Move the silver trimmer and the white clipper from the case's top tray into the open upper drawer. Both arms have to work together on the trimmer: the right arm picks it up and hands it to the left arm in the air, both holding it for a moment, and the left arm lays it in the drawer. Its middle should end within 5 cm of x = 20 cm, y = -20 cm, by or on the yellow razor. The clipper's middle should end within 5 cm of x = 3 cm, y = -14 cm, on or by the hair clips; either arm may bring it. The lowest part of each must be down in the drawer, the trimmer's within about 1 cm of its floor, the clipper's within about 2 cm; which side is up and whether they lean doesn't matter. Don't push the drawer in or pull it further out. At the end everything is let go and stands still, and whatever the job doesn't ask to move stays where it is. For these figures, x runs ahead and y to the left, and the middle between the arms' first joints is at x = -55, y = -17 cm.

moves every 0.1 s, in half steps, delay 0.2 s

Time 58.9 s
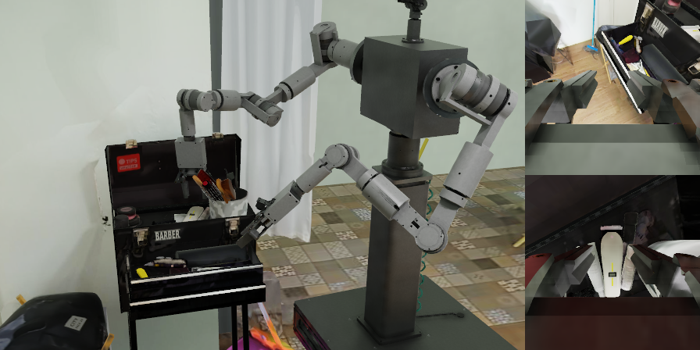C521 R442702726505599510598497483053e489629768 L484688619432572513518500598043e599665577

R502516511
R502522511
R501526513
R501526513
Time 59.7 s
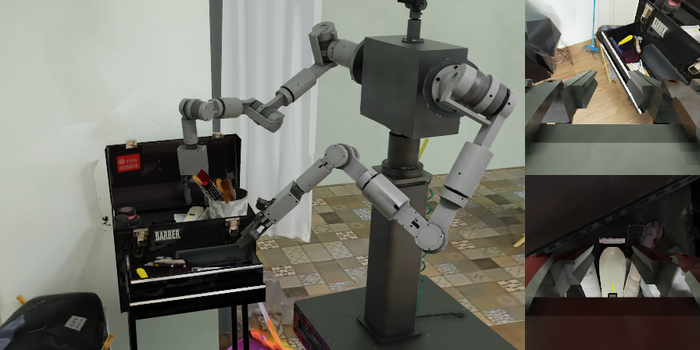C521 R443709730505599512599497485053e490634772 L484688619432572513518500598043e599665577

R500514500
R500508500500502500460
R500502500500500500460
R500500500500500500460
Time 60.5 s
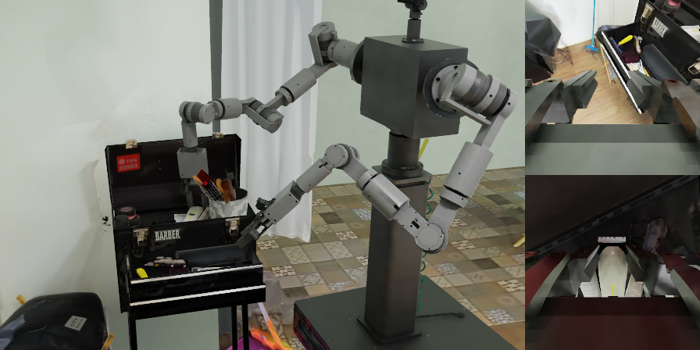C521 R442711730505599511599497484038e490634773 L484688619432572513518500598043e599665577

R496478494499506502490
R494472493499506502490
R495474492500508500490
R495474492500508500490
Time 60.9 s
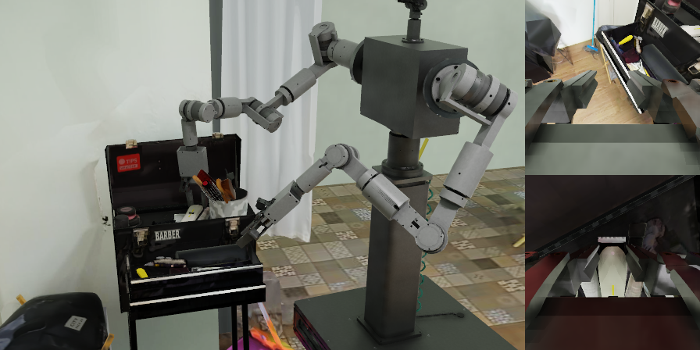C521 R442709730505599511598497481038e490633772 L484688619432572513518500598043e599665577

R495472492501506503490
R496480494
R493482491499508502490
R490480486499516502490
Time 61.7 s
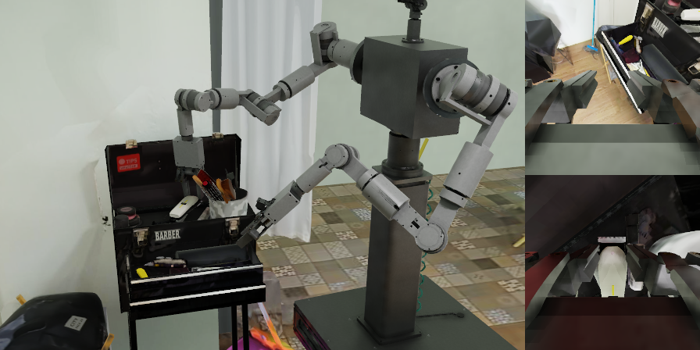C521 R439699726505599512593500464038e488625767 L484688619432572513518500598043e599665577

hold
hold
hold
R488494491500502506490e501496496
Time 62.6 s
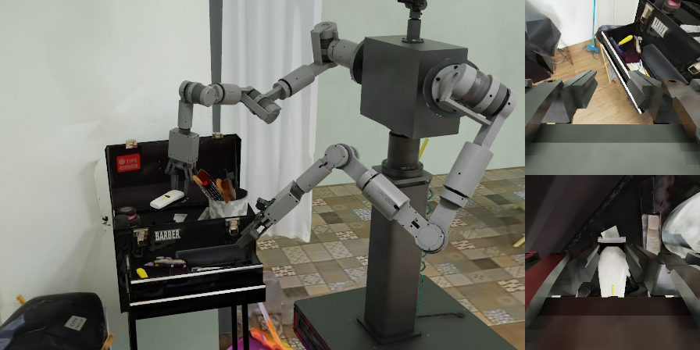C521 R425688713478597506585522453038e489623764 L484688619432572513518500598043e599665577

R457380363467504554490e513494483
R484388370467500543490e510496484
R503410394473496533490e509496488
R508446437485496518490e505498493
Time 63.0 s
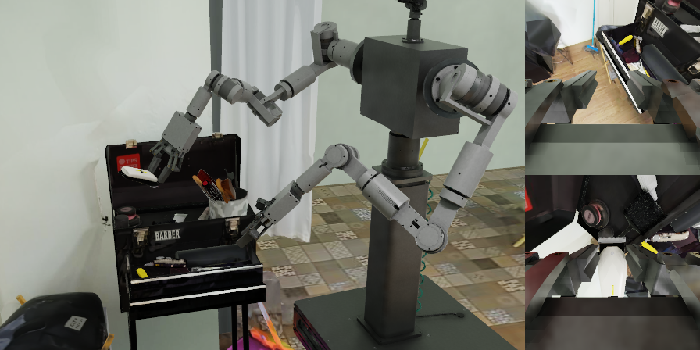C521 R414664685441580487569541440038e491622762 L484688619432572513518500598043e599665577

R504480478495498507490e503500497
R502496494
hold
hold
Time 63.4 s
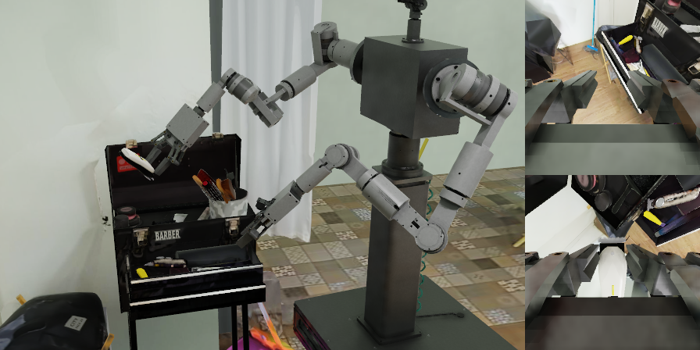C521 R415657676435574480567542439038e494622759 L484688619432572513518500598043e599665577

hold
R577528454498494495490e527514480
R755580370495484483490e589540437
R706564399499486487490e572530448
R748558410499482485490e590532448
R770554420495486483490e600532447
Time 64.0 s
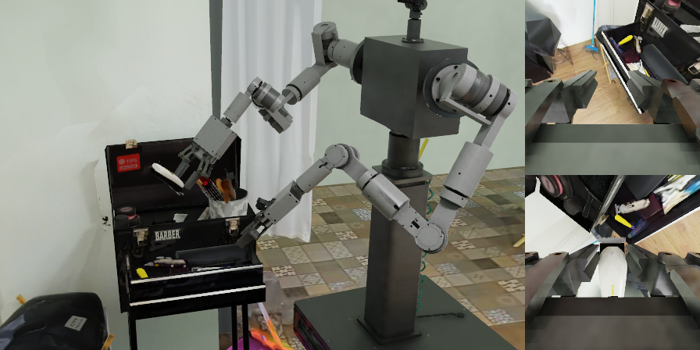C521 R449667658443577473575536444038e504627752 L484688619432572513518500598043e599665577

R653528454499486491490e556518474
R520506499
hold
hold
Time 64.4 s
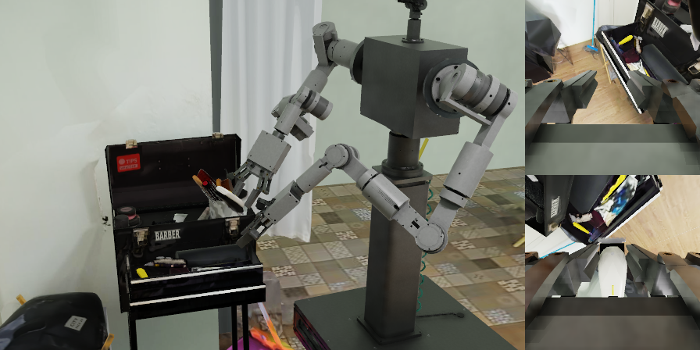C521 R481674650450581470580530448038e515630746 L484688619432572513518500598043e599665577

hold
R499510502498504495490e500502500
R495538509495520483490e504504500
R491572520494538470490e510506497
R493596530493550461490e514512497
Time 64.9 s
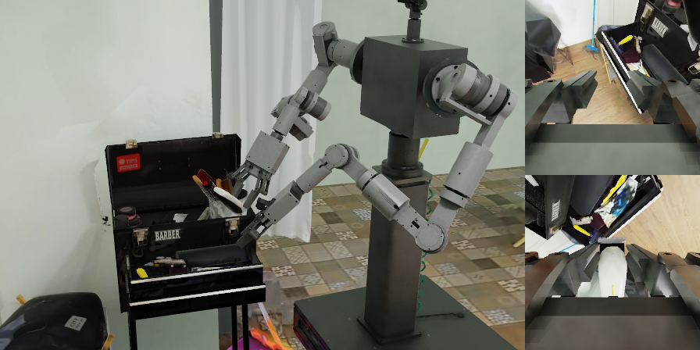C521 R481677650453583471578524442038e515631746 L484688619432572513518500598043e599665577

R504612536493558455490e520516497
R515618542495560456490e527520495
R523608541499554461490e534524493
R527586536501544468490e538522490
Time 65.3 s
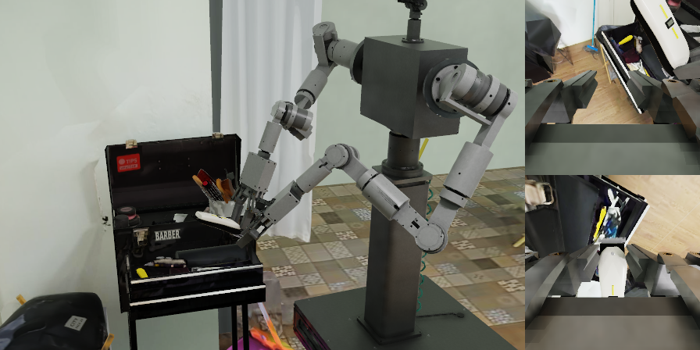C521 R481701658471594483548499412038e515631746 L484688619432572513518500598043e599665577

R520550522501526481490e538522490
R507518509500508494490e538520490
Re536518488
Re536516488
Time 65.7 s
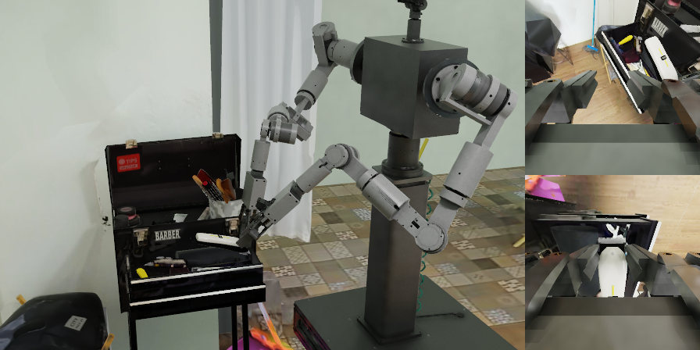C521 R485713663483598488527493404038e515632747 L484688619432572513518500598043e599665577

Re536514488
Re536514488
R500512500
R501524498
R499528497e500490496
R499528497
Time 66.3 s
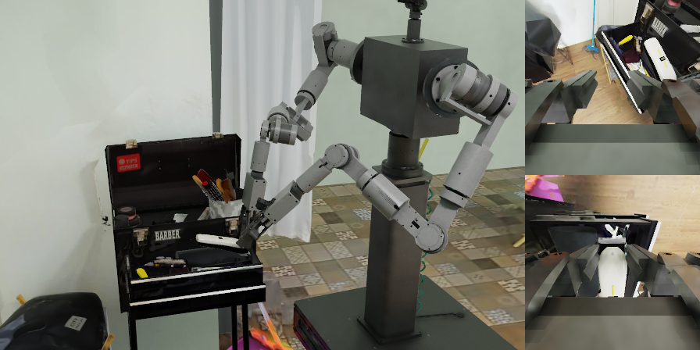C521 R485715662483598488527493404038e515632747 L484688619432572513518500598043e599665577

R500528500
R501528498502500501490
R501528498e502484490
R498516499
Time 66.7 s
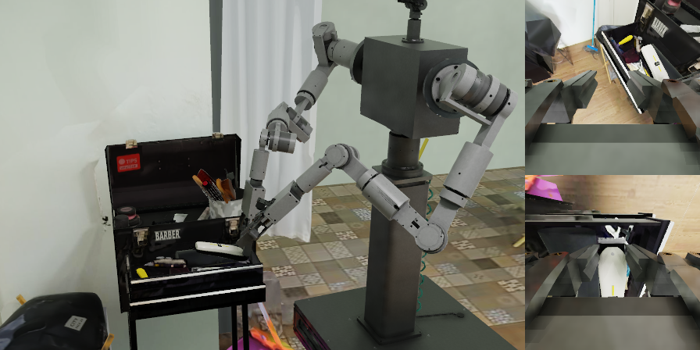C521 R485722663483598489527494404038e516632746 L484688619432572513518500598043e599665577

R500510500
R500512500
R500514500
R500514500
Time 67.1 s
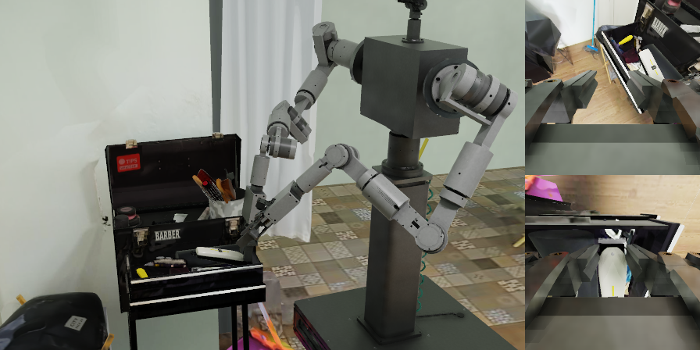C521 R485725663483598489527494404038e516631745 L484688619432572513518500598043e599665577

R500508500500500500514
R500502500500500500509
R500500500500500500509
hold
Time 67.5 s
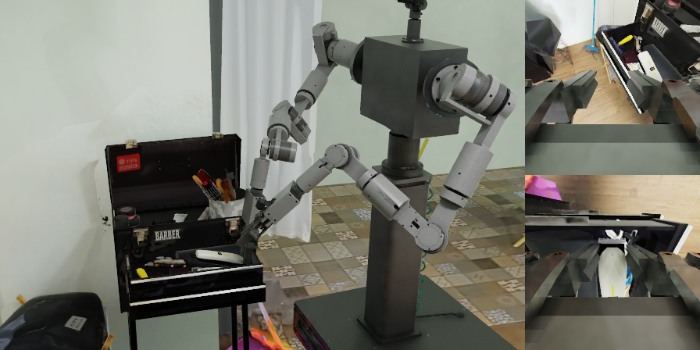C521 R485726662483598489527494404042e516630745 L484688619432572513518500598043e599665577

hold
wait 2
R503488499
R504476500
R502474501
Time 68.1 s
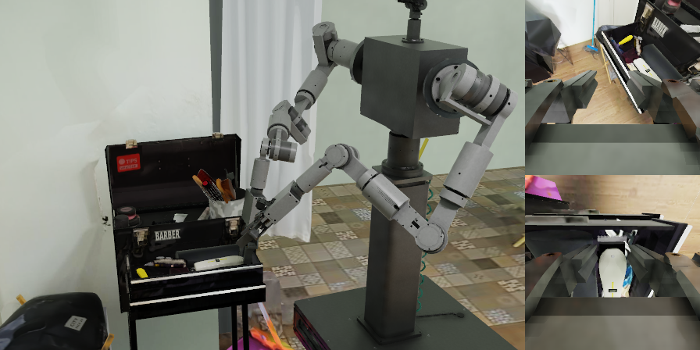C521 R485726662483598489527494404045e516630745 L484688619432572513518500598043e599665577

R501474503
R503472503e476486506
R503472503e476484506
R501474503
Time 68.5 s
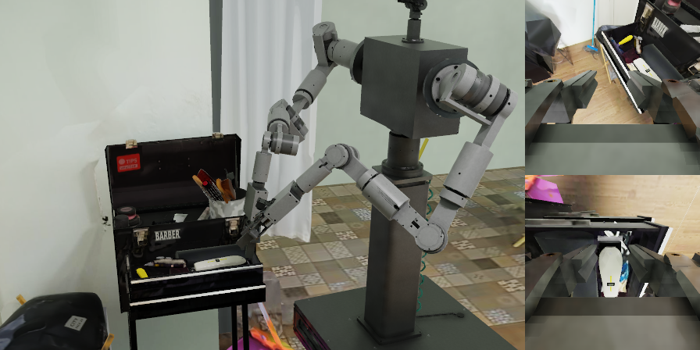C521 R486720662483598489527494404045e513629746 L484688619432572513518500598043e599665577

R502482501
R504480501
R508476503
R509474503
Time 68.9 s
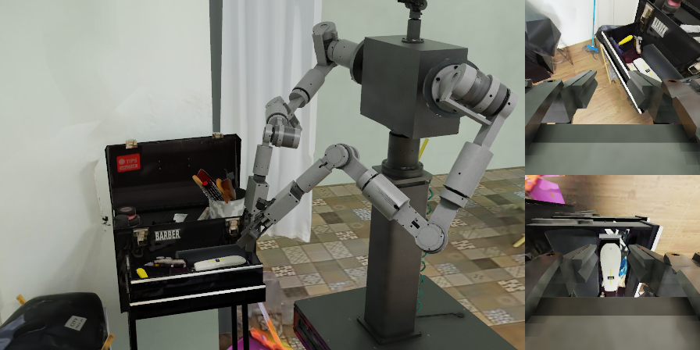C521 R487715663483598489528494404045e510627747 L484688619432572513518500598043e599665577

R508474503
R508474503
R509474503
R509474503
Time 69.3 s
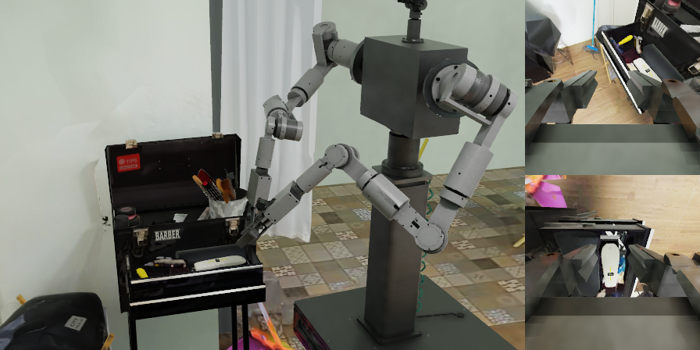C521 R489709663483598489528494404045e508626748 L484688619432572513518500598043e599665577

R506482502
R502494501
hold
hold
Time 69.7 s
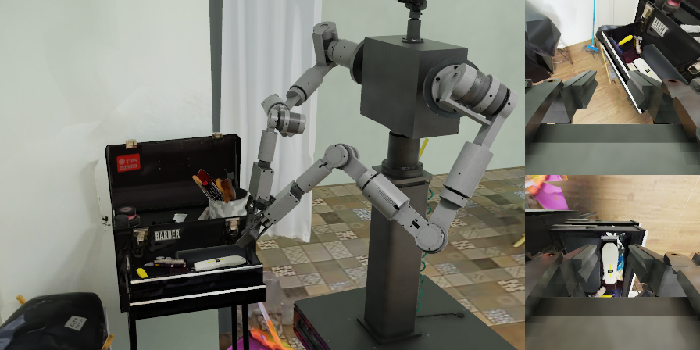C521 R490705664483598489528494404045e507625748 L484688619432572513518500598043e599665577

hold
hold
hold
hold
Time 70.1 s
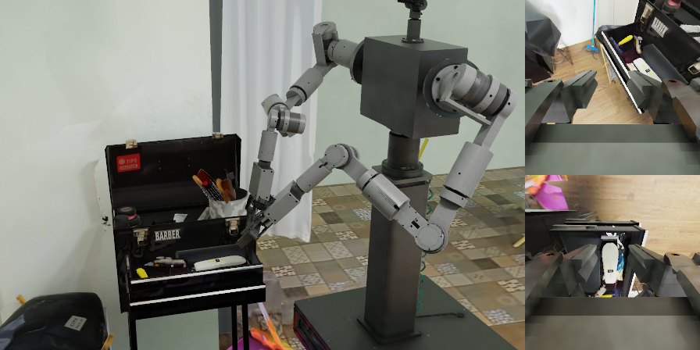C521 R490705664483598489528494404045e507625748 L484688619432572513518500598043e599665577

hold
hold
hold
hold
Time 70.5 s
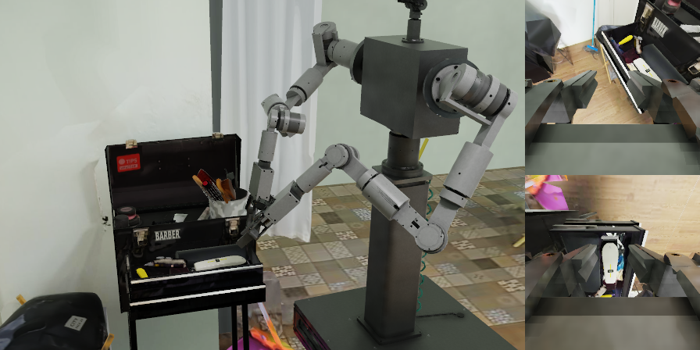C521 R490705664483598489528494404045e507625748 L484688619432572513518500598043e599665577

hold
hold
hold
hold
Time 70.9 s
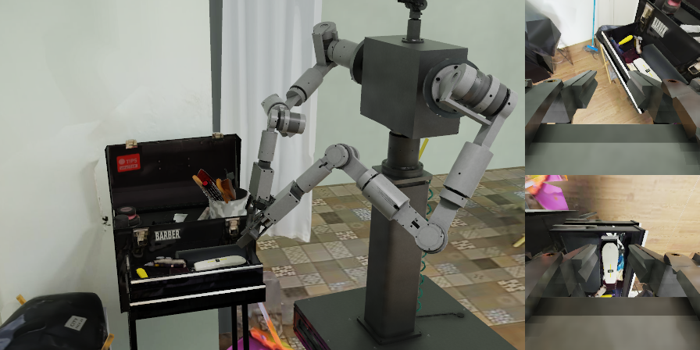C521 R490705664483598489528494404045e507625748 L484688619432572513518500598043e599665577

done
